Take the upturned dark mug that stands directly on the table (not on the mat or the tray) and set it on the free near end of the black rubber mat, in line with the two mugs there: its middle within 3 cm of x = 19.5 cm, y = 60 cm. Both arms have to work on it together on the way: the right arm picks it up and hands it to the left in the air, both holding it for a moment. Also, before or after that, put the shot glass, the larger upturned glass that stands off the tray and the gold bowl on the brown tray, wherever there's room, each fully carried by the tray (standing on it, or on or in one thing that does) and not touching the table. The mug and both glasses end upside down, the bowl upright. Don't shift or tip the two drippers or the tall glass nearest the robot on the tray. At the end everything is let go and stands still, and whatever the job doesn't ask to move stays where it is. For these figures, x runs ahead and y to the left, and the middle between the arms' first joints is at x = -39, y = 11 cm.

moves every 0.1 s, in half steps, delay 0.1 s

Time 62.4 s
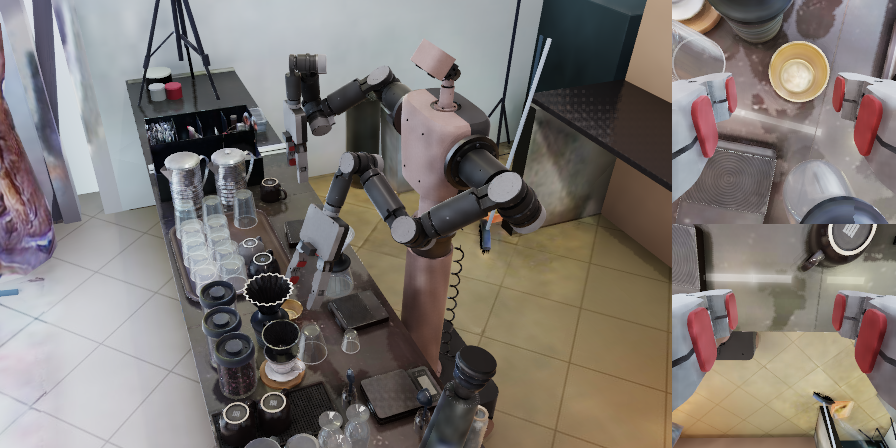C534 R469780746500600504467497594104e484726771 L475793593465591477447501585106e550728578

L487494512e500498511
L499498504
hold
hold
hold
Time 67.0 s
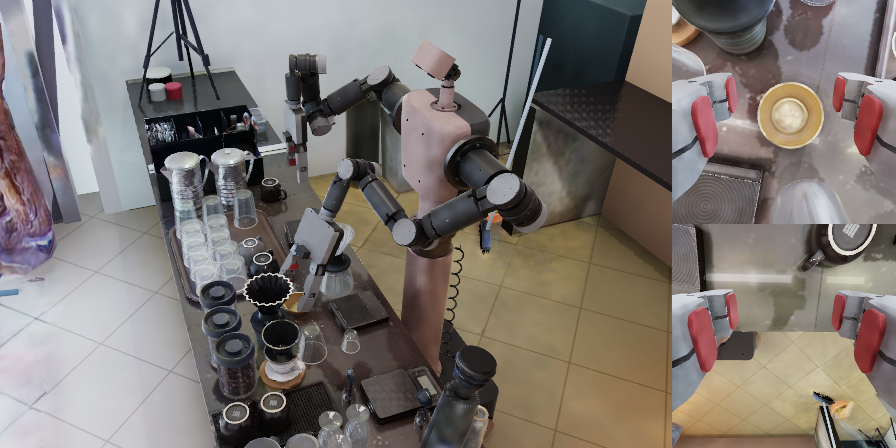C534 R469780746500600504467497594104e484726771 L471799593462590477447500585106e551733581

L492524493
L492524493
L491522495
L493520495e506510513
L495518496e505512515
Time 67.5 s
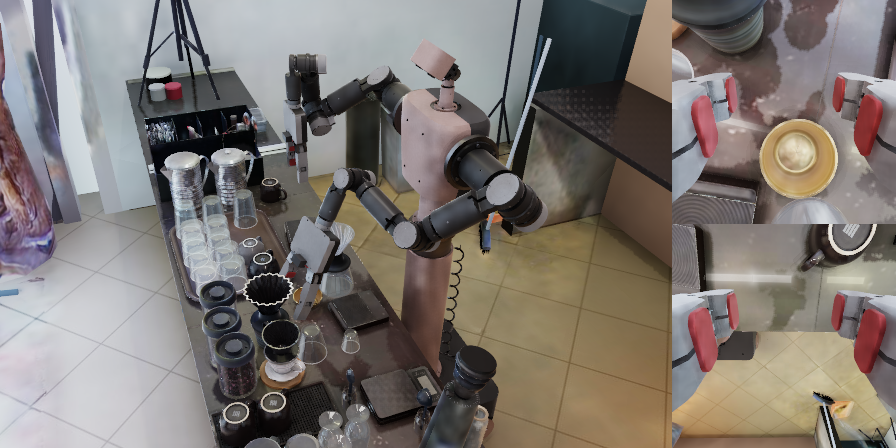C534 R469780746500600504467497594105e484726771 L468805590462590476447500585106e552735580

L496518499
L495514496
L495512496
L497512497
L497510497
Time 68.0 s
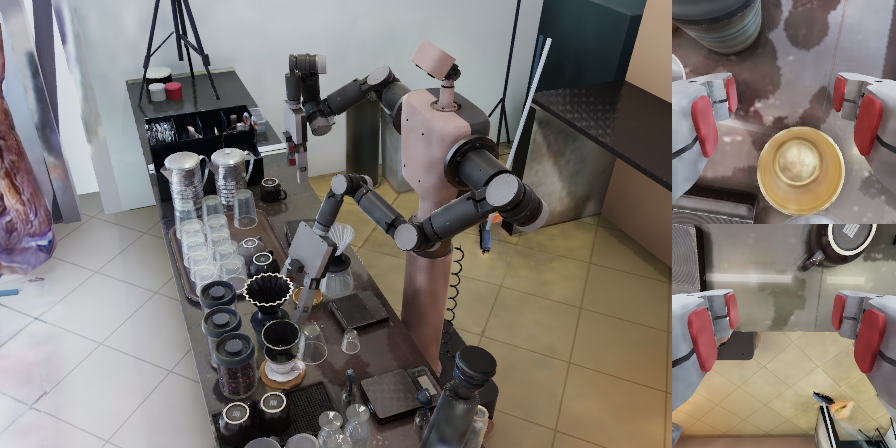C534 R469780746500600504467497594105e484726771 L467809590462590477447500585106e553736581

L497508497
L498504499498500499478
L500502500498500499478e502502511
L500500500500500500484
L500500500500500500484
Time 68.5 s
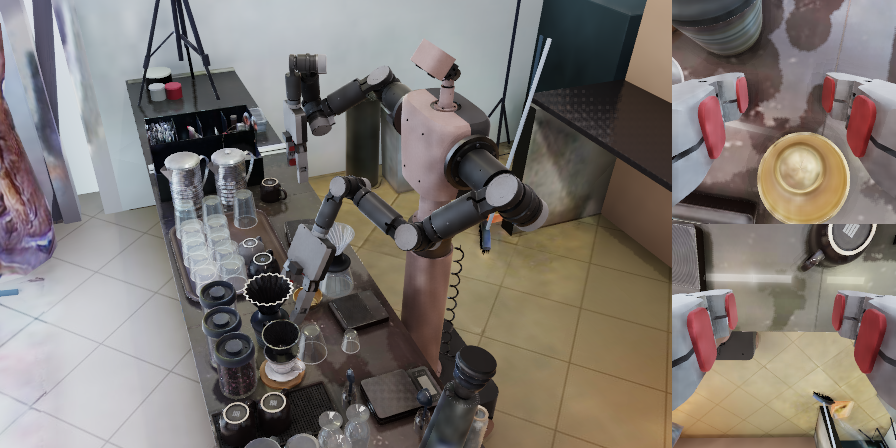C534 R469780746500600504467497594104e484726771 L466810590462590476447500585071e553737582

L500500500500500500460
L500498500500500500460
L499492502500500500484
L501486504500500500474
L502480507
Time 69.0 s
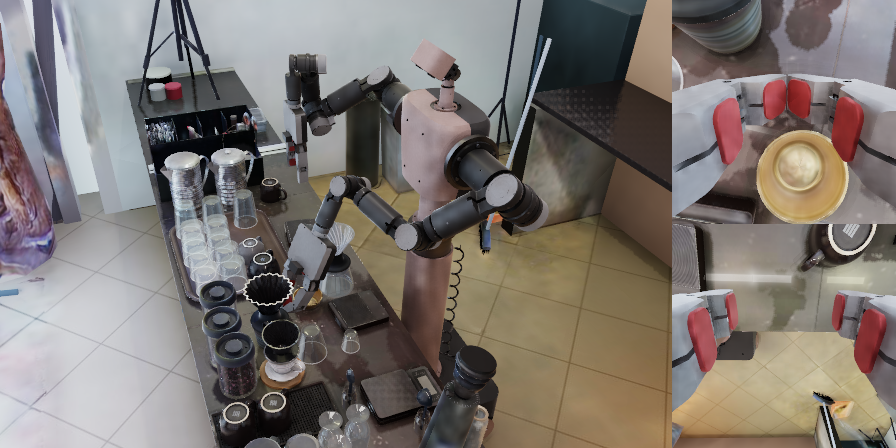C534 R469780746500600504467497594103e484726771 L467809590463590476447501585000e553736583

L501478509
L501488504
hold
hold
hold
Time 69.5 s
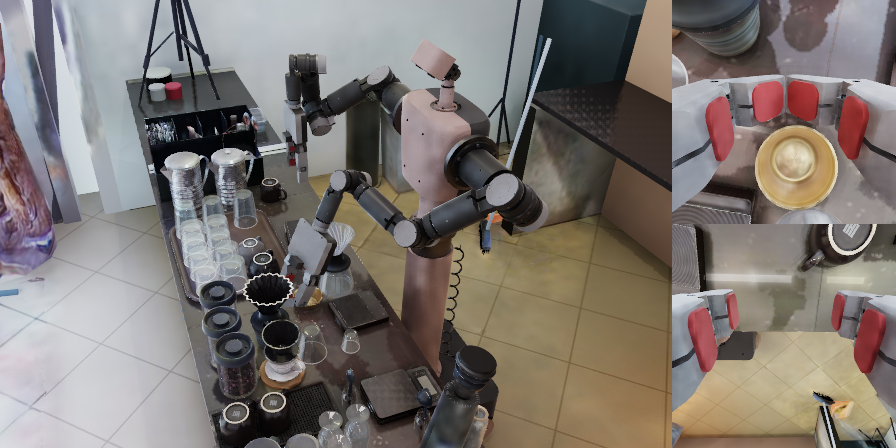C534 R469780746500600504467497594105e484726771 L467806591463590476447500585000e552735584

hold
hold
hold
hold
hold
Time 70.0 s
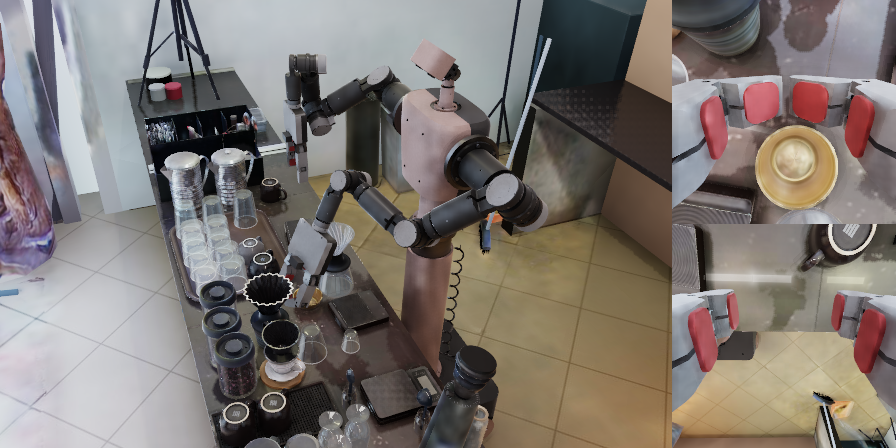C534 R469780746500600504467497594105e484726771 L467806591463590476447500585000e552735584

hold
hold
hold
hold
hold
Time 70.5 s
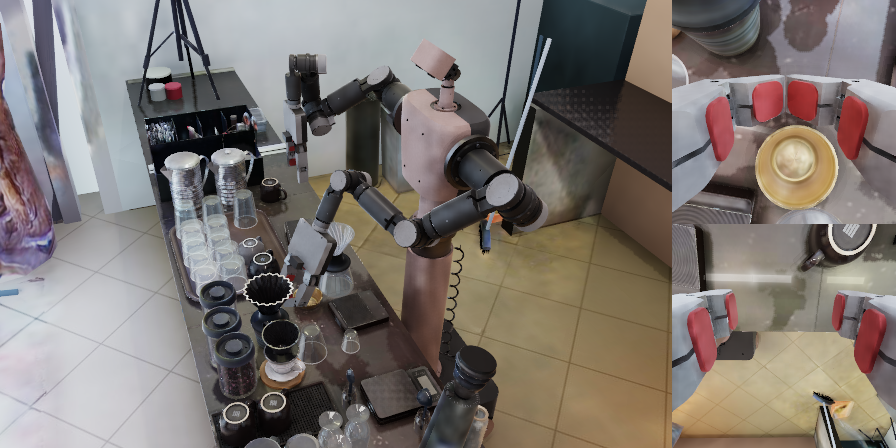C534 R469780746500600504467497594104e484726771 L467806591463590476447500585000e552735584

hold
hold
hold
hold
hold
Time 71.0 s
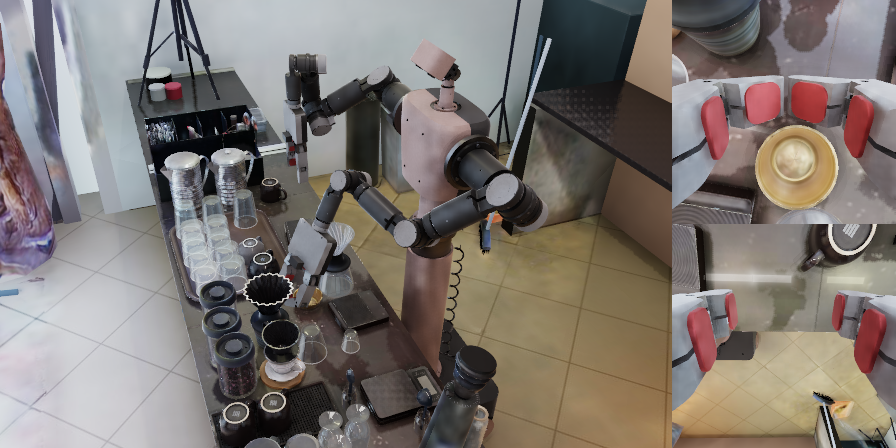C534 R469780746500600504467497594104e484726771 L467806591463590476447500585000e552735584

hold
hold
hold
hold
hold
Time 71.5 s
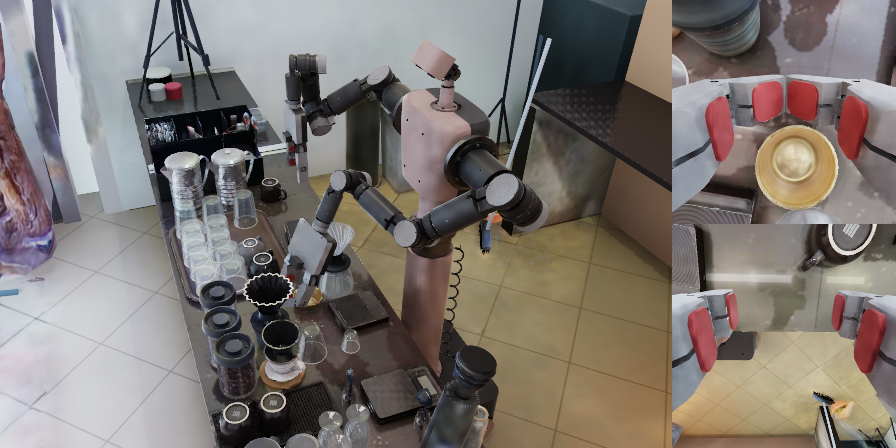C534 R469780746500600504467497594104e484726771 L467806591463590476447500585000e552735584

hold
hold
hold
hold
hold
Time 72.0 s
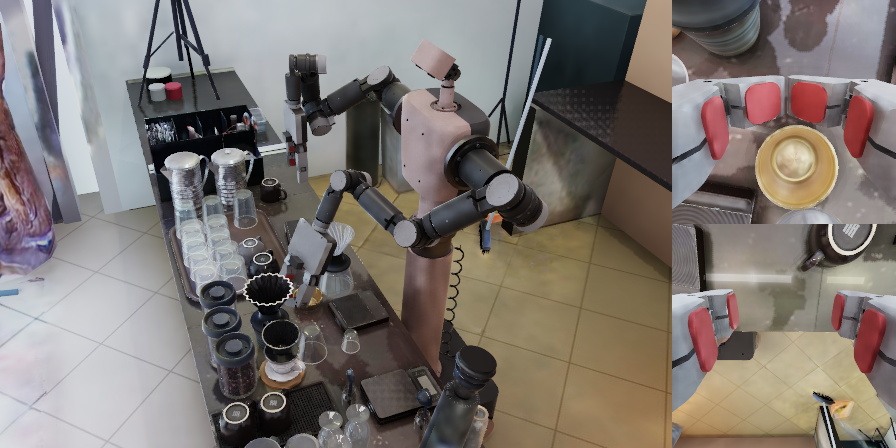C534 R469780746500600504467497594105e484726771 L467806591463590476447500585000e552735584

hold
hold
hold
hold
hold
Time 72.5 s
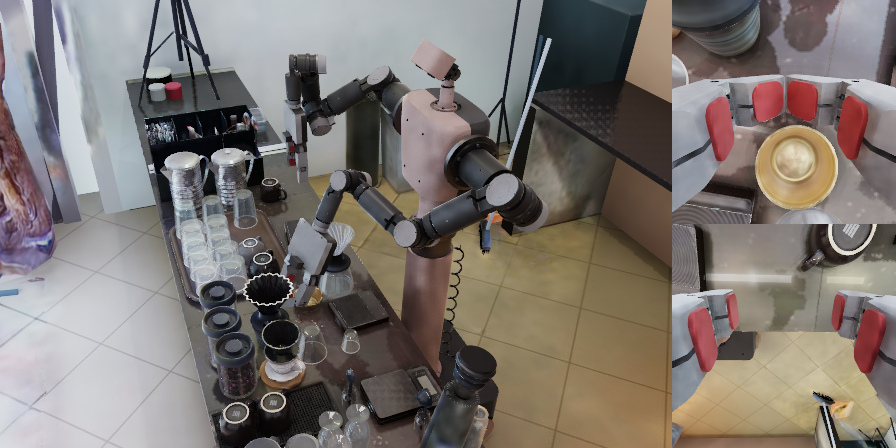C534 R469780746500600504467497594105e484726771 L467806591463590476447500585000e552735584

hold
hold
hold
hold
hold
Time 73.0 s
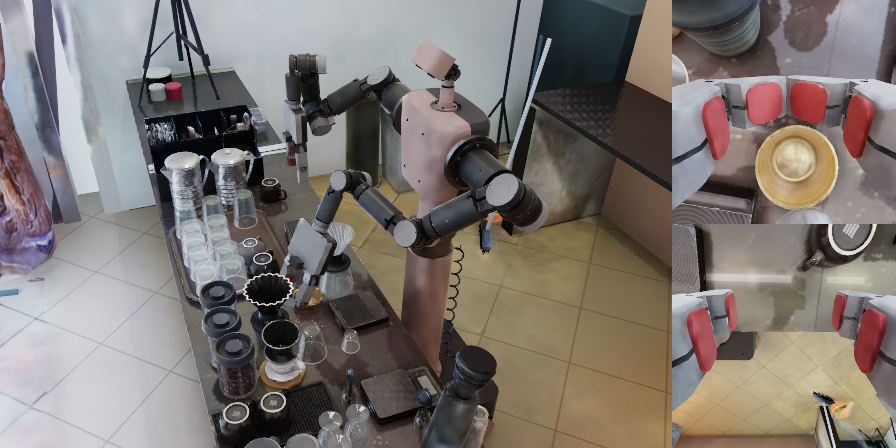C534 R469780746500600504467497594104e484726771 L467806591463590476447500585000e552735584

hold
hold
hold
hold
hold
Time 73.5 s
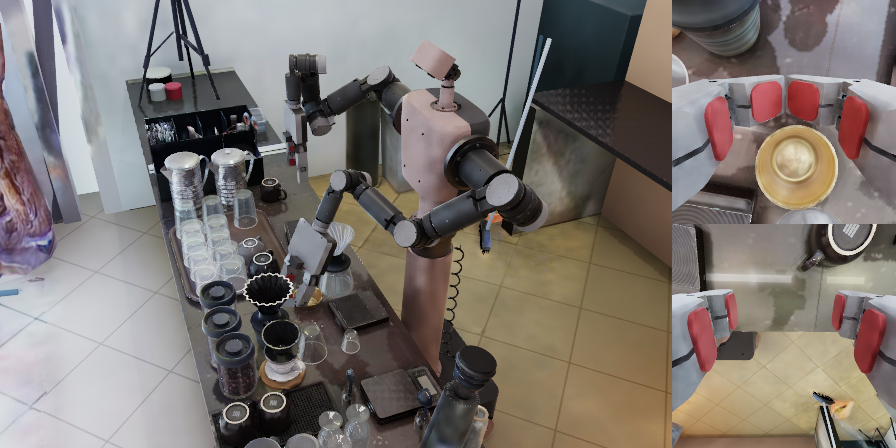C534 R469780746500600504467497594104e484726771 L467806591463590476447500585000e552735584

hold
hold
hold
hold
hold
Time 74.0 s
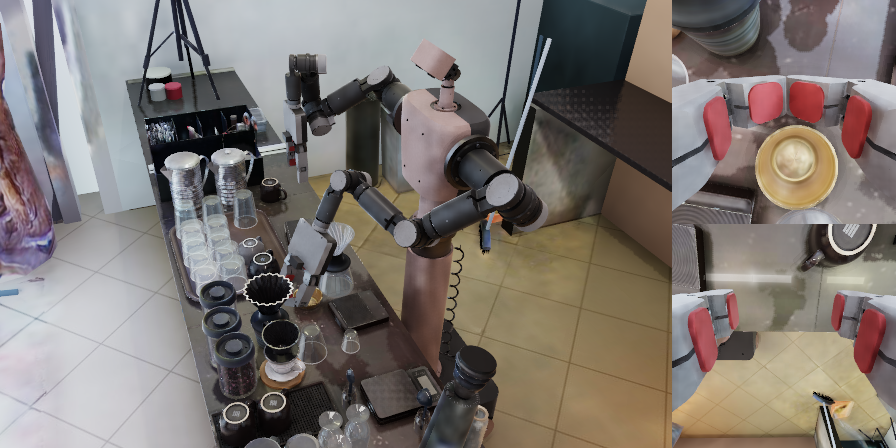C534 R469780746500600504467497594105e484726771 L467806591463590476447500585000e552735584

hold
hold
hold
hold
hold
hold
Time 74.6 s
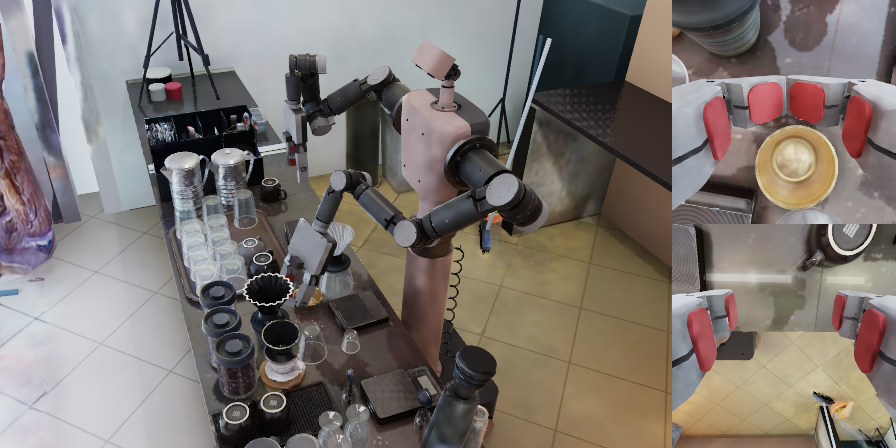C534 R469780746500600504467497594104e484726771 L467806591463590476447500585000e552735584

hold
hold
hold
hold
hold
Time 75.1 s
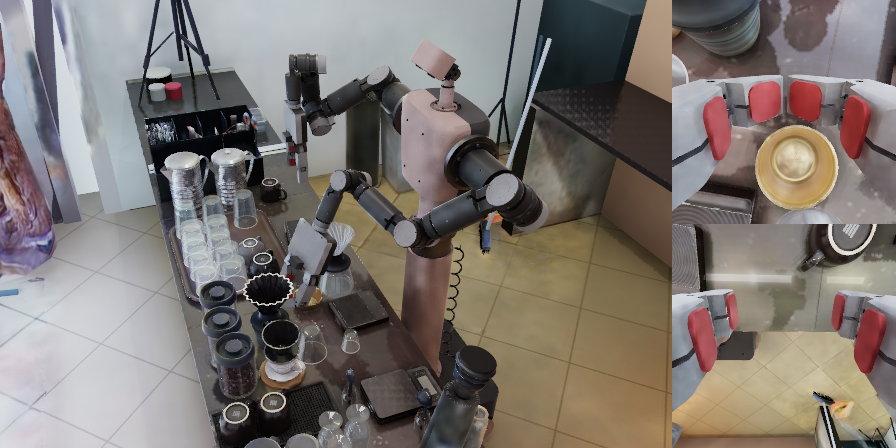C534 R469780746500600504467497594104e484726771 L467806591463590476447500585000e552735584

hold
hold
hold
hold
hold
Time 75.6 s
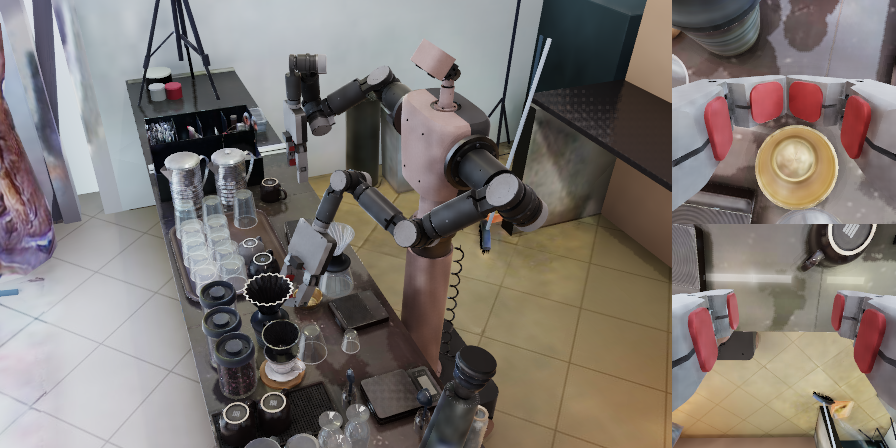C534 R469780746500600504467497594105e484726771 L467806591463590476447500585000e552735584

hold
hold
hold
hold
hold
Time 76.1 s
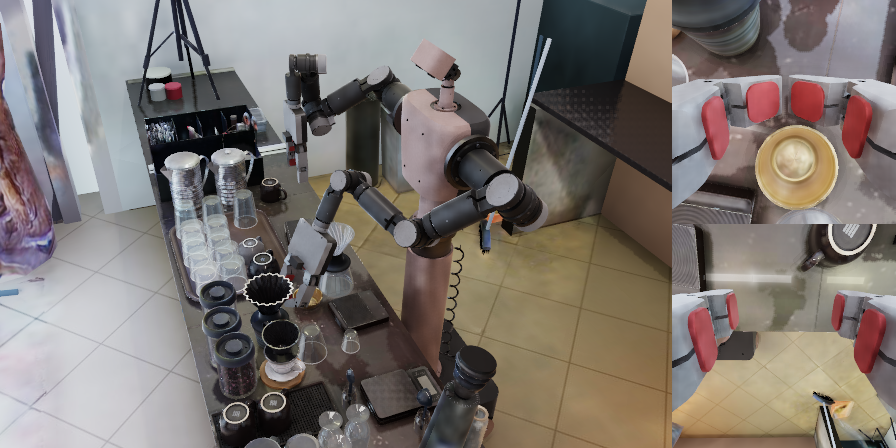C534 R469780746500600504467497594105e484726771 L467806591463590476447500585000e552735584

hold
hold
hold
hold
hold
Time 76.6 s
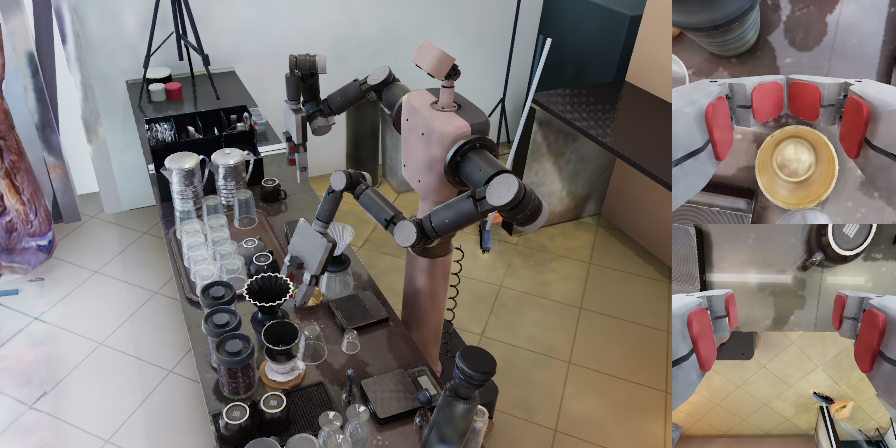C534 R469780746500600504467497594104e484726771 L467806591463590476447500585000e552735584

hold
hold
hold
hold
hold
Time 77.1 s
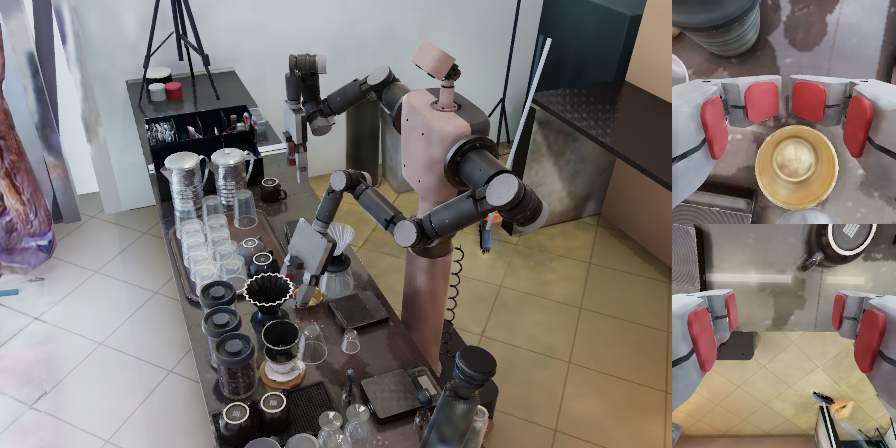C534 R469780746500600504467497594104e484726771 L467806591463590476447500585000e552735584

hold
hold
hold
hold
hold
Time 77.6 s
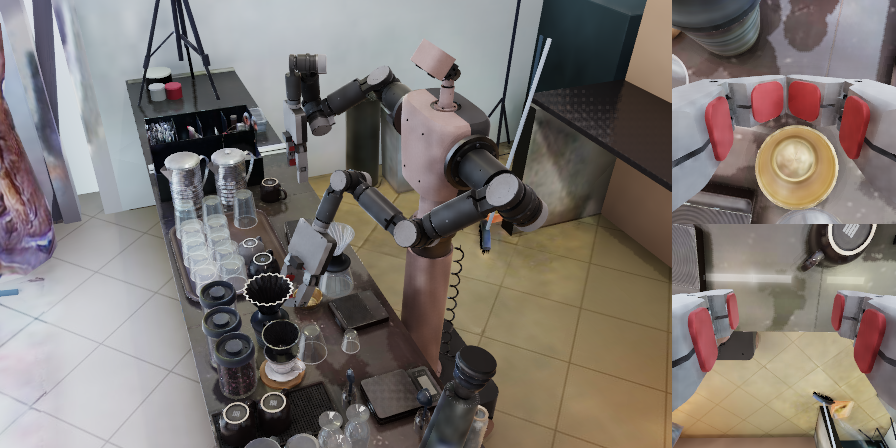C534 R469780746500600504467497594105e484726771 L467806591463590476447500585000e552735584

hold
hold
hold
hold
hold
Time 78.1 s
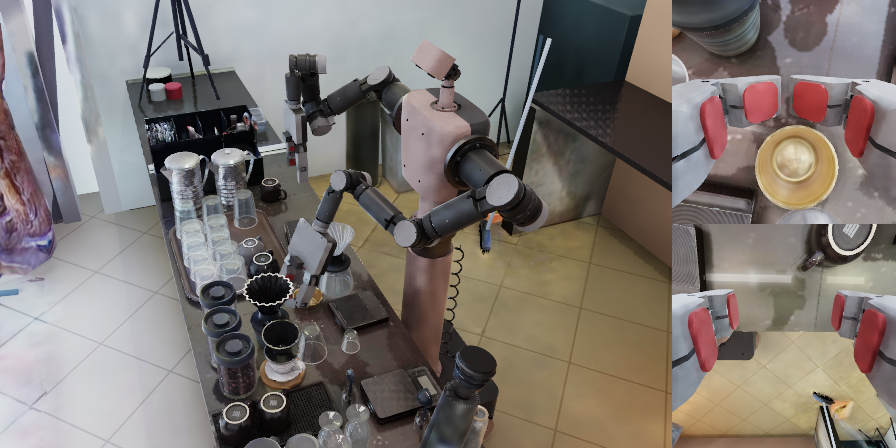C534 R469780746500600504467497594105e484726771 L467806591463590476447500585000e552735584

hold
hold
hold
hold
hold
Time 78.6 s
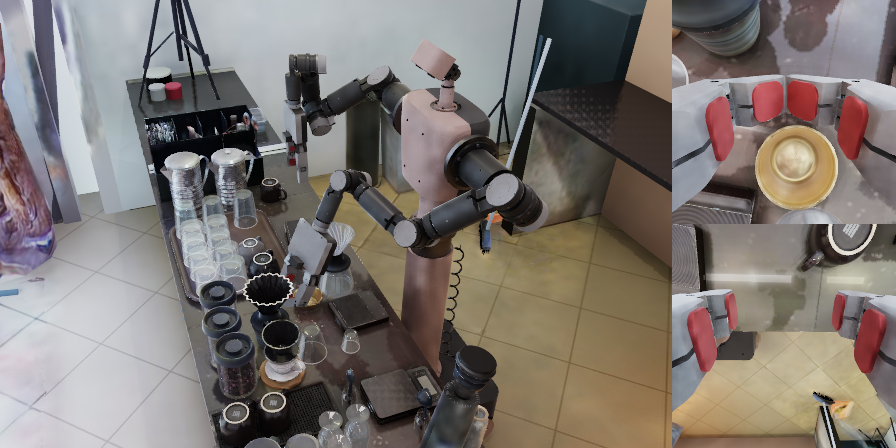C534 R469780746500600504467497594104e484726771 L467806591463590476447500585000e552735584

hold
hold
L510490512507502492540
L523480523514502486540
L522484521513502488540
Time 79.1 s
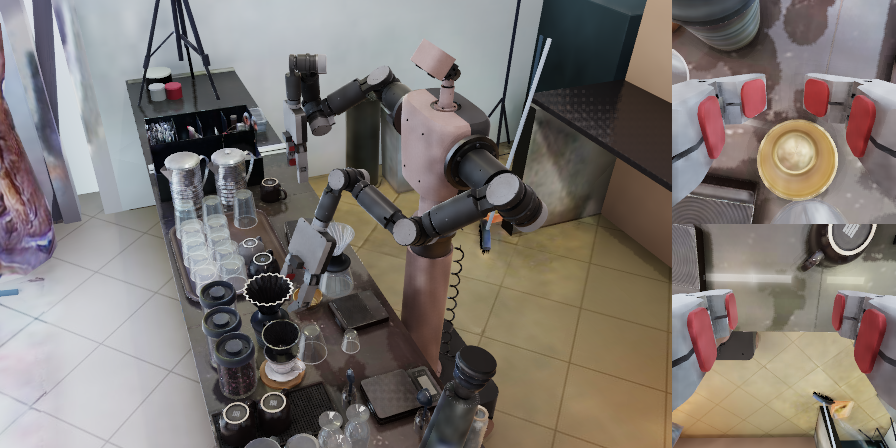C534 R469780746500600504467497594104e484726771 L470805594468593481448499585043e551732583

L519492519512502490540
L518496515510500491540
L514498514509500493530e492476482
L510498512508502495514e491476478
L509496505506500494500
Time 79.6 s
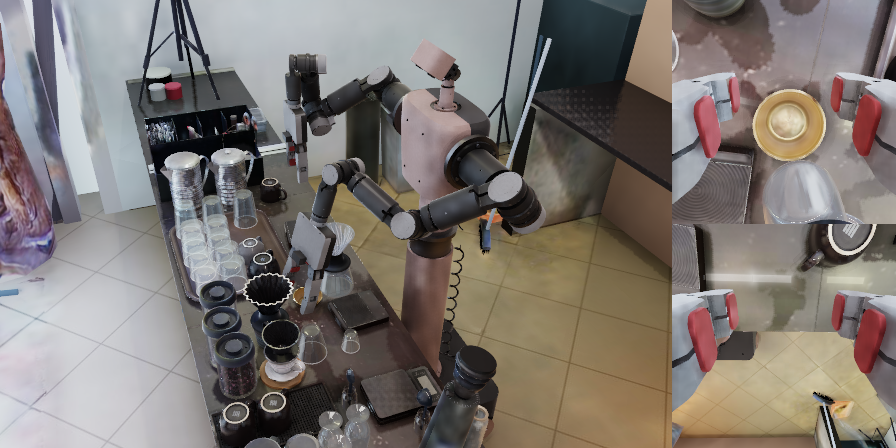C534 R469780746500600504467497594104e484726771 L475804598476597491449495586106e549726582

L509498510505500493500
L509498510505500493500
L510498508506500496500
L508498507505500498500e497488484
L506500506503502497500e497484486
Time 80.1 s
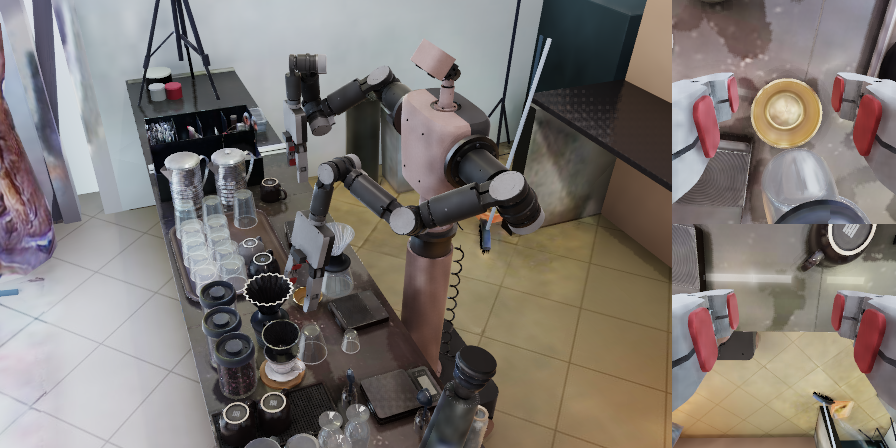C534 R469780746500600504467497594105e484726771 L477804601481598496449493586106e548722581

L504498501501500496500
L505498504503500497500
L506498506503502497500
L506500506
L504500501503500497500
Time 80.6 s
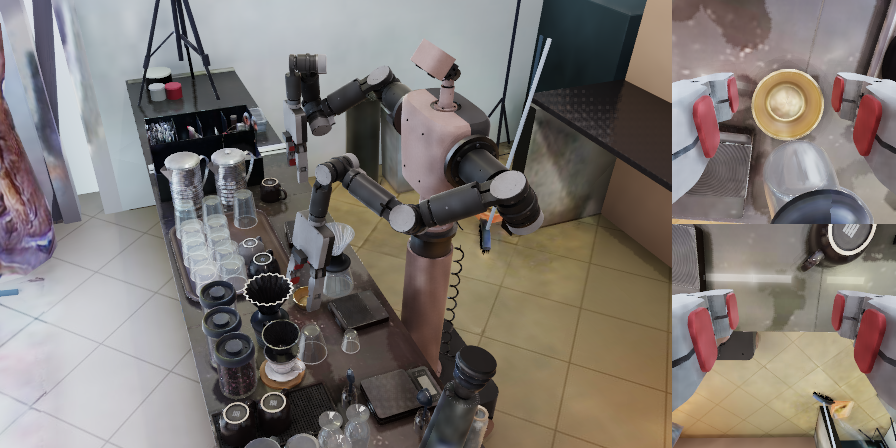C534 R469780746500600504467497594105e484726771 L479803601484599498449494586106e548720579

L505500504e498488493
L503498503
L502498501501500498500
L503500503503500497500
L504500501
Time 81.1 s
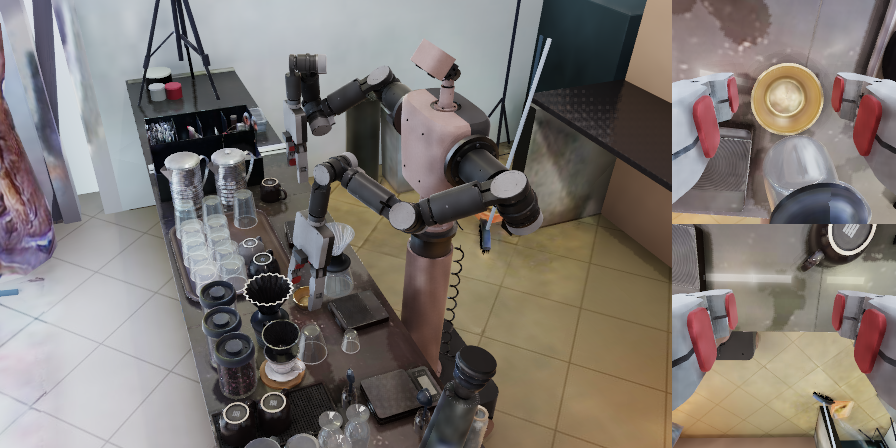C534 R469780746500600504467497594104e484726771 L480803602486599500449493586106e548718578

L503498503
L503500503503500499500
L503500503
L503500503501500496500
L503500503e498484499
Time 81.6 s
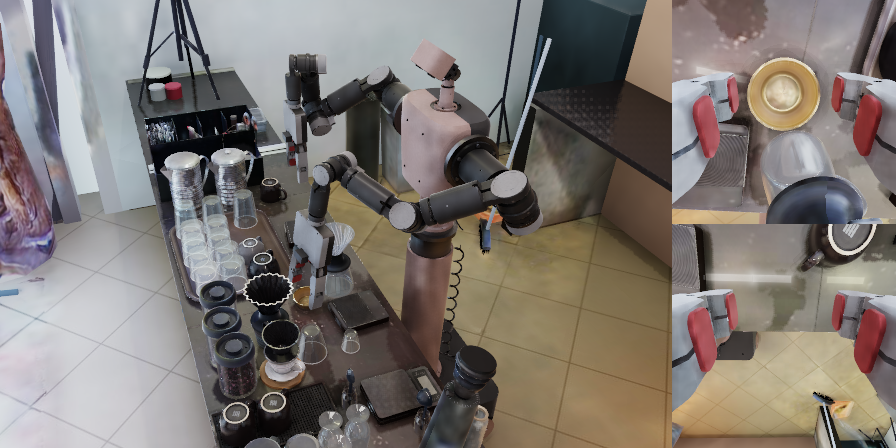C534 R469780746500600504467497594104e484726771 L481803603488599502449492586106e547717578

L504500499503500499500e498492493
L503498499
hold
hold
hold
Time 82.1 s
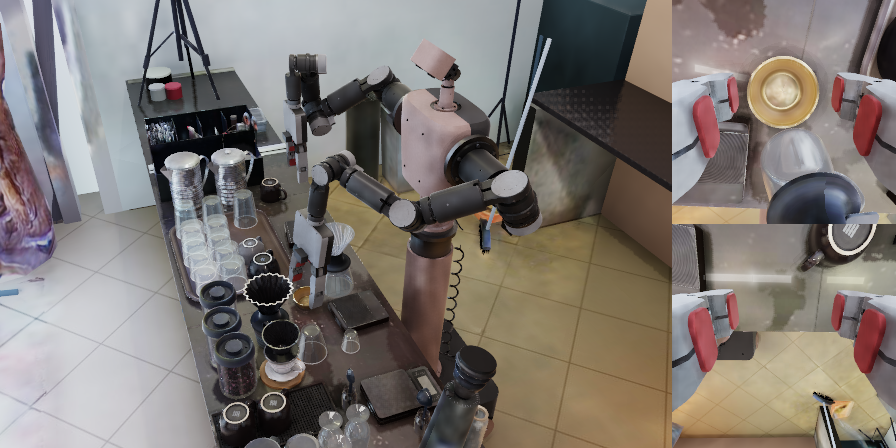C534 R469780746500600504467497594105e484726771 L480802604487599503450491586106e547716577

hold
hold
hold
hold
hold
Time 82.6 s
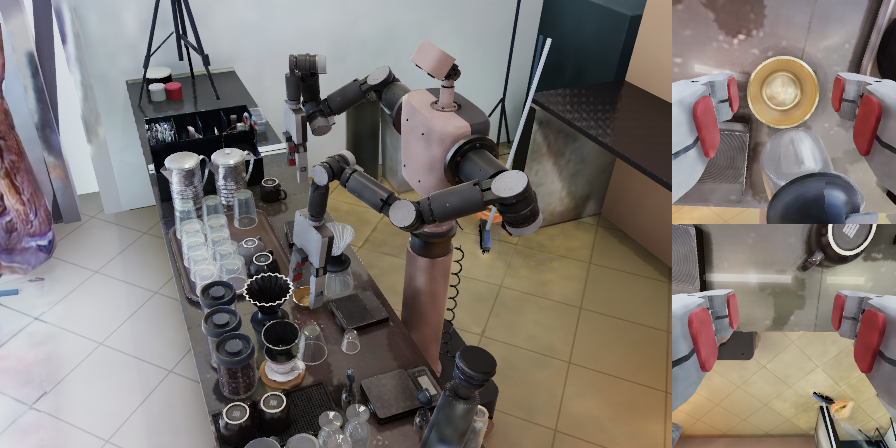C534 R469780746500600504467497594105e484726771 L480802604487599503450491586106e547716577

hold
hold
hold
hold
hold
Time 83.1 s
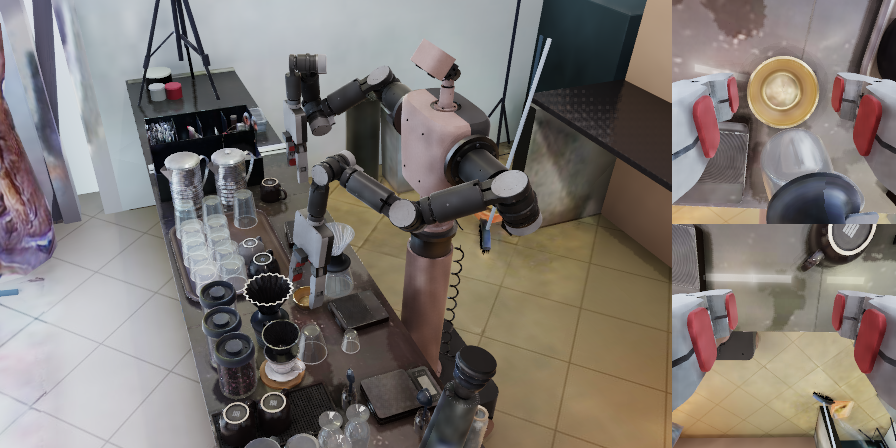C534 R469780746500600504467497594104e484726771 L480802604487599503450491586106e547716577

hold
hold
hold
hold
hold
hold
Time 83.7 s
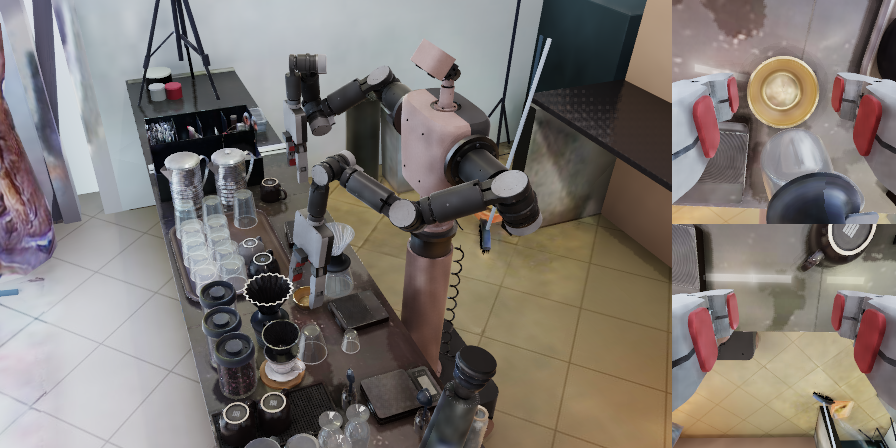C534 R469780746500600504467497594105e484726771 L480802604487599503450491586106e547716577

hold
hold
hold
hold
hold
hold
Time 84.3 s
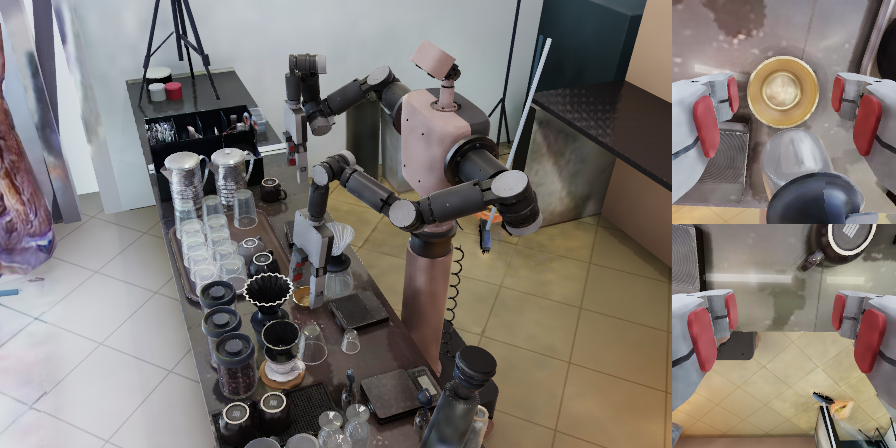C534 R469780746500600504467497594104e484726771 L480802604487599503450491586106e547716577

hold
hold
hold
hold
hold
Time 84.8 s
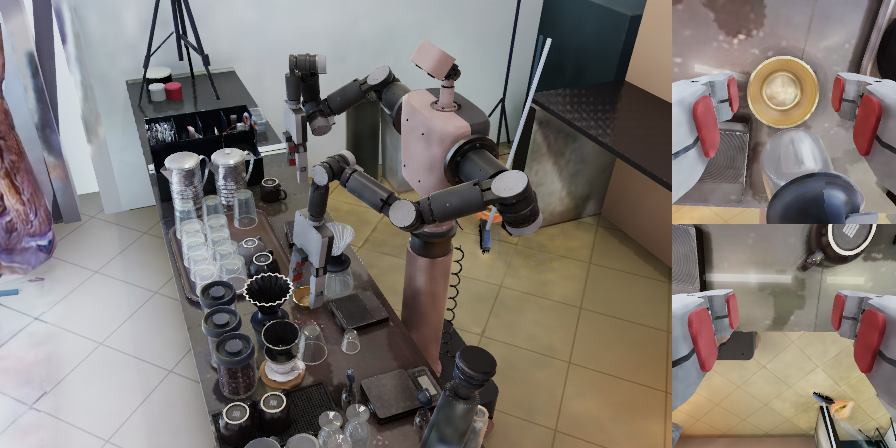C534 R469780746500600504467497594105e484726771 L480802604487599503450491586106e547716577

hold
hold
hold
hold
hold
hold
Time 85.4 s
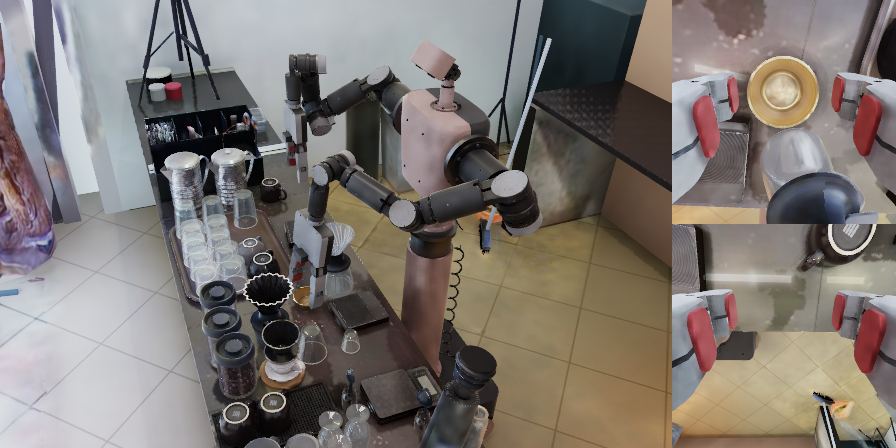C534 R469780746500600504467497594104e484726771 L480802604487599503450491586106e547716577

hold
hold
hold
hold
hold
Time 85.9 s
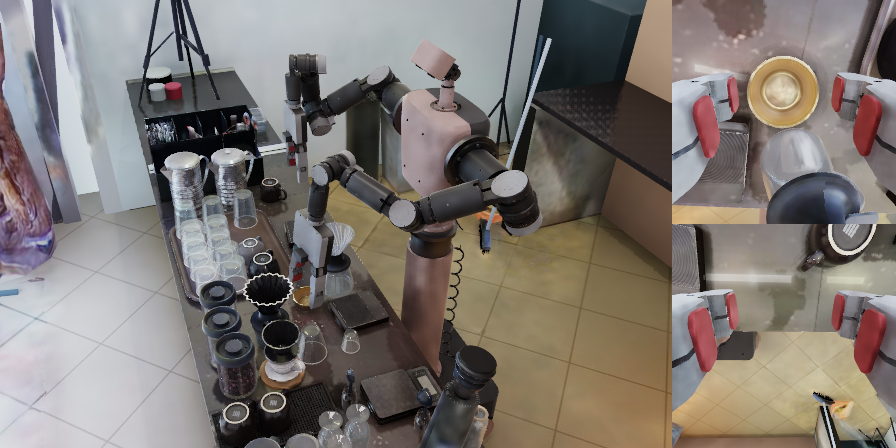C534 R469780746500600504467497594104e484726771 L480802604487599503450491586106e547716577

hold
hold
hold
hold
hold
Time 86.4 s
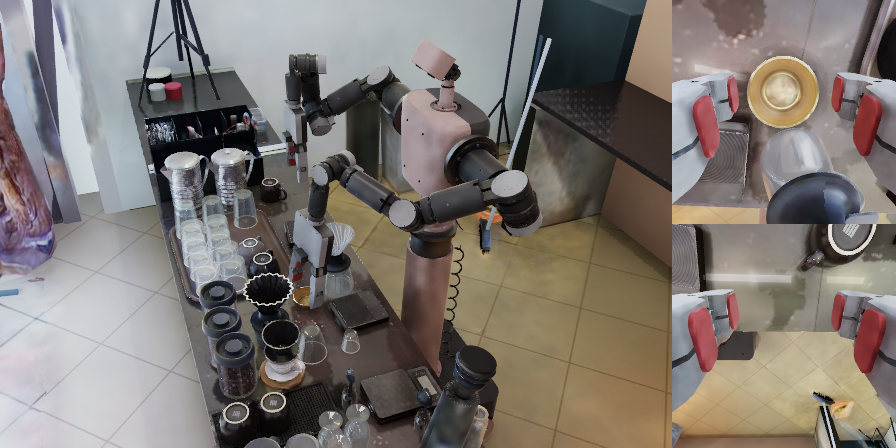C534 R469780746500600504467497594105e484726771 L480802604487599503450491586106e547716577

hold
hold
hold
hold
hold
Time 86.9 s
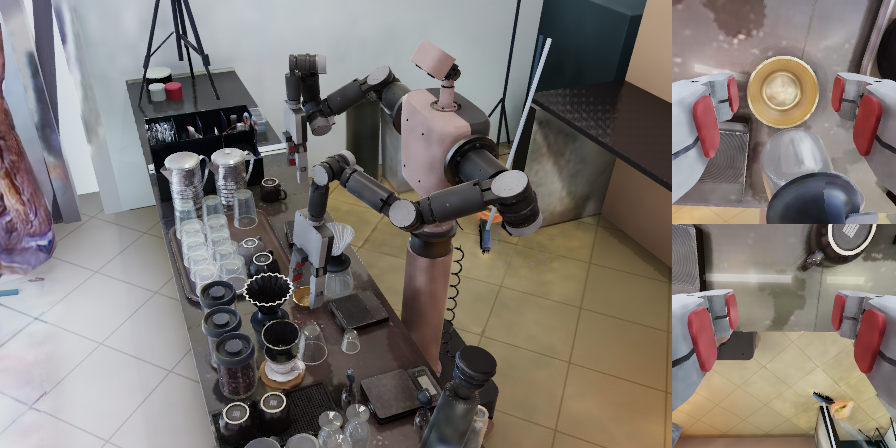C534 R469780746500600504467497594105e484726771 L480802604487599503450491586106e547716578

L502512505499498497500
L505522508
L505520508e502518501
L503522503
L501520503
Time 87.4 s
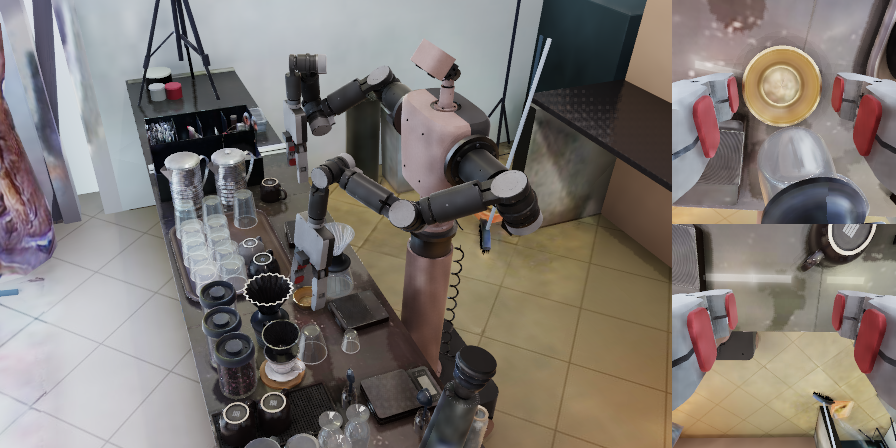C534 R469780746500600504467497594104e484726771 L482807605489599503449492586106e548718579

L502520501
L502518501
L502516501
L502510501
L500504500500500500480
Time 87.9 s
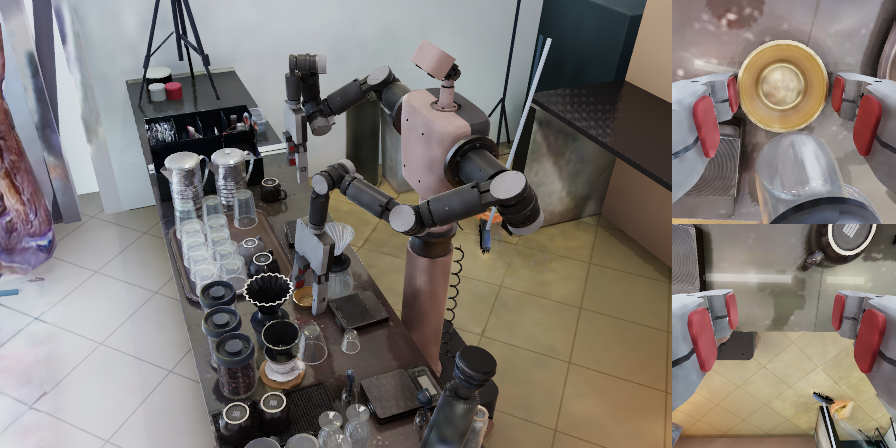C534 R469780746500600504467497594104e484726771 L482811606489599503449492586106e548720579

L500500500500500500480
L501498498500500500489
L500498500500500500485
L500500500500500500460
L500500500500500500460
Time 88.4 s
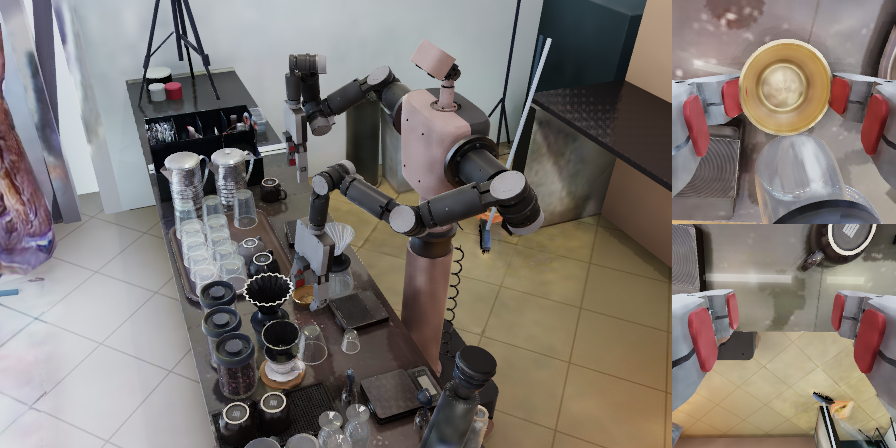C534 R469780746500600504467497594105e484726771 L482811606489599503449492585071e548720579

L500490500500500500460
L500478500500500500460
L494472494
L491466490
L494480494
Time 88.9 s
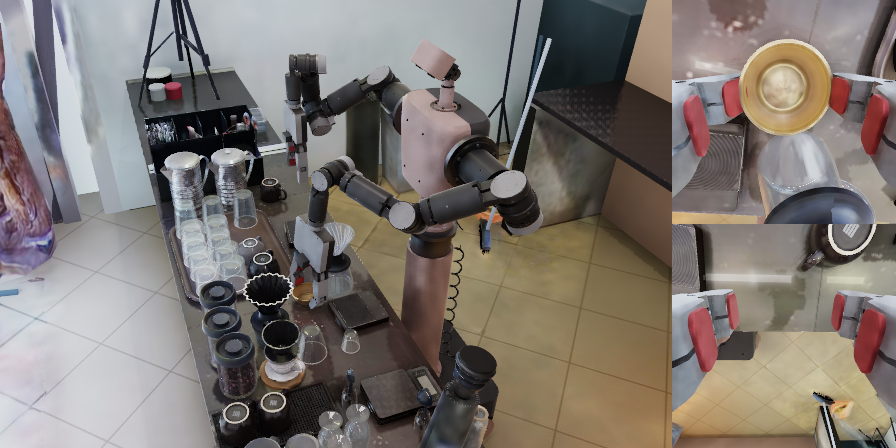C534 R469780746500600504467497594105e484726771 L481806604489599503448492585071e548718579

L496494501
hold
hold
hold
hold
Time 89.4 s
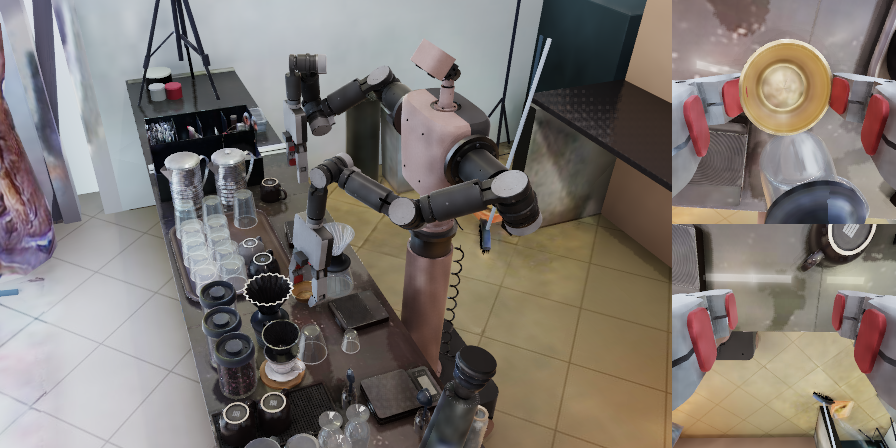C534 R469780746500600504467497594104e484726771 L481805604489599502448492585071e547715579

hold
hold
hold
hold
L490500498498504506490
L478502496497508509490
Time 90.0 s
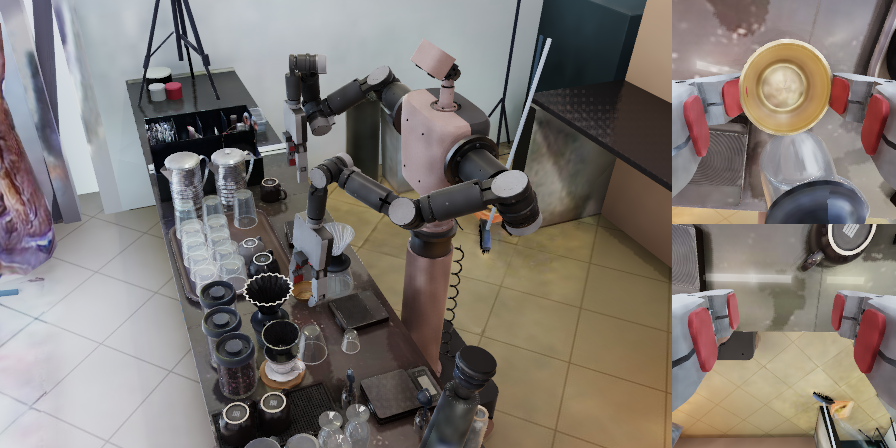C534 R469780746500600504467497594105e484726771 L480804605487599503450491586071e547716579

L474502497497510509490
L477502494497508509490
L478502496497508509490
L476504496495510509490
L472502494495510509490
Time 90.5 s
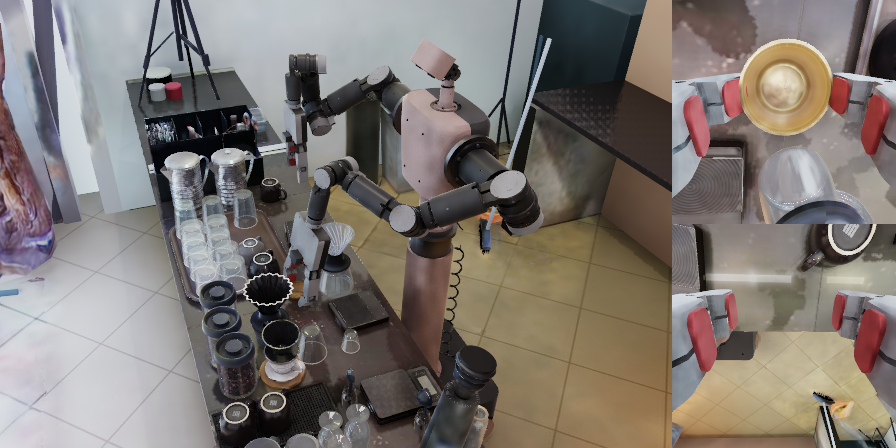C534 R469780746500600504467497594104e484726771 L473805603478598500459490591071e548720576

L476502496497508508490
L479502494497508508490
L475504493497508509490
L475504493497508509490e506524500
L479504494495508507490e505522504
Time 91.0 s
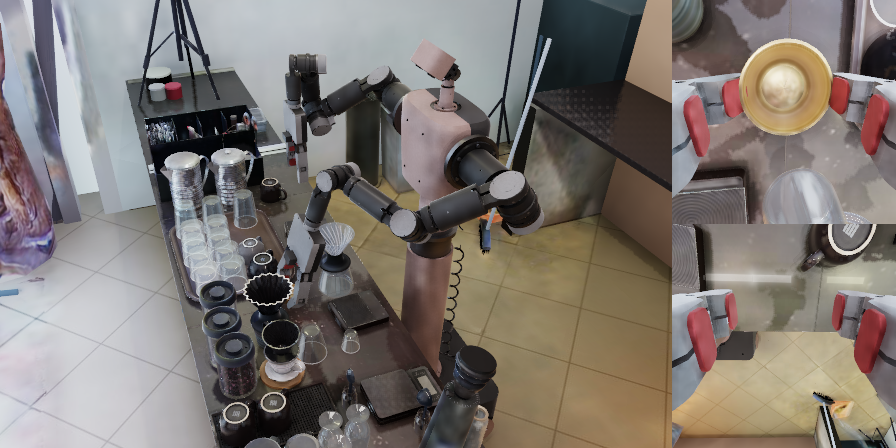C534 R469780746500600504467497594104e484726771 L466805601470595499467491594071e548723575

L480504497497508508490
L474504495497510509490
L473506492497510509490
L479504494497508508490
L486512493
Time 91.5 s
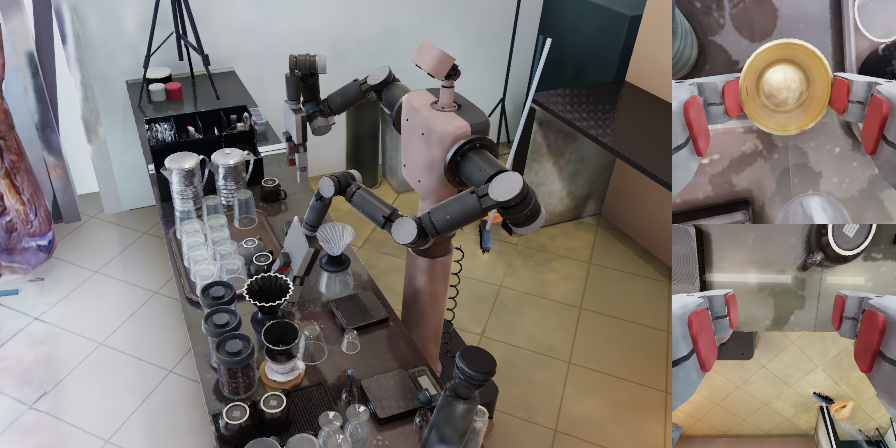C534 R469780746500600504467497594104e484726771 L459806600463593499476491597071e549727574

L485520495
L491514497e500504517
L496506499e502508513
L499508502
L499504502500500500540
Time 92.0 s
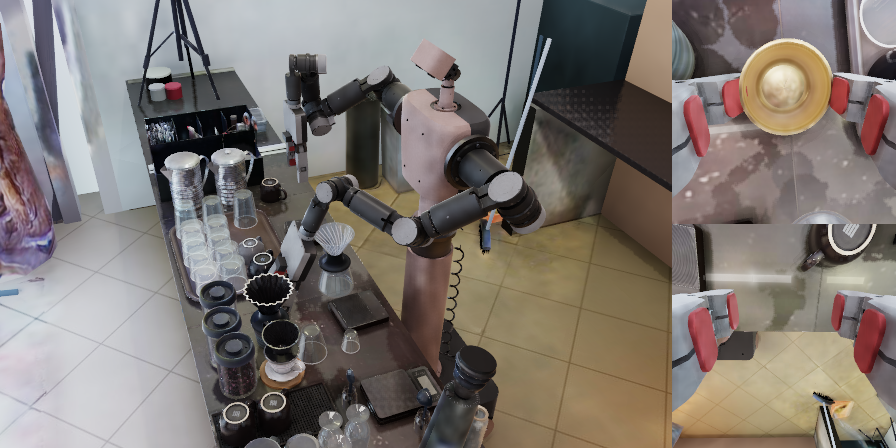C534 R469780746500600504467497594105e484726771 L457810599462593499476492597071e550728576

L500502500500500500540
L500500500500500500540
L500500500500500500507
L500500500500500500505
hold
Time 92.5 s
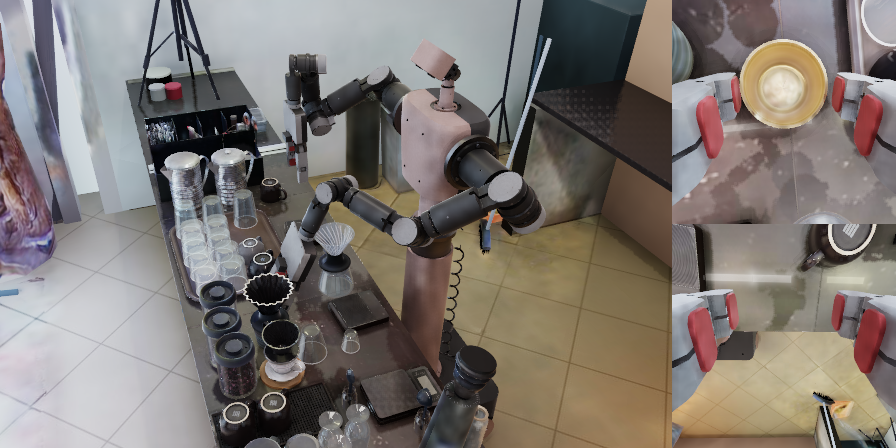C534 R469780746500600504467497594105e484726771 L457810599462593499476491597106e550728576

hold
hold
hold
hold
hold
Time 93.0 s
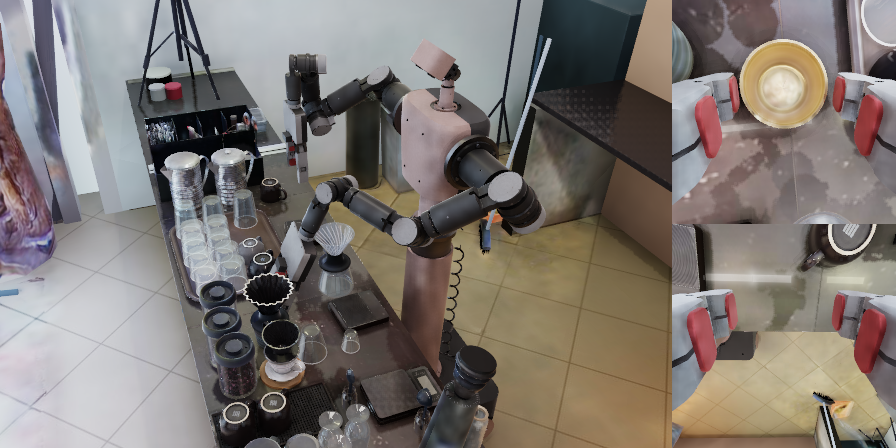C534 R469780746500600504467497594104e484726771 L457810599462593499476491597106e550728576

hold
hold
hold
hold
hold
